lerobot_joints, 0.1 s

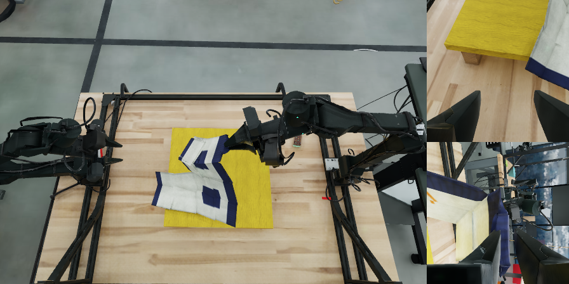R joints -3 79 80 -18 -14 -85, -24 -24 401, -20 94 -27, 9 30 95, 12. L joints 11 20 44 -66 1 0, 24 319 230, 12 -74 -66, -99 -16 0, 44. Camera -306 15 1041, 41 0 -91, 0 -100 0
{"right_j1.pos": -2.5, "right_j2.pos": 78.6, "right_j3.pos": 80.3, "right_j4.pos": -17.7, "right_j5.pos": -13.9, "right_j6.pos": -85.4, "right_grip.pos": 15, "left_j1.pos": 10.5, "left_j2.pos": 19.9, "left_j3.pos": 44.0, "left_j4.pos": -65.9, "left_j5.pos": 0.6, "left_j6.pos": 0.4, "left_grip.pos": 56}

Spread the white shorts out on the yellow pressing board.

{"right_j1.pos": -7.0, "right_j2.pos": 76.0, "right_j3.pos": 76.9, "right_j4.pos": -21.7, "right_j5.pos": -21.4, "right_j6.pos": -87.3, "right_grip.pos": 0, "left_j1.pos": 10.5, "left_j2.pos": 19.9, "left_j3.pos": 44.0, "left_j4.pos": -65.9, "left_j5.pos": 0.6, "left_j6.pos": 0.4, "left_grip.pos": 55}
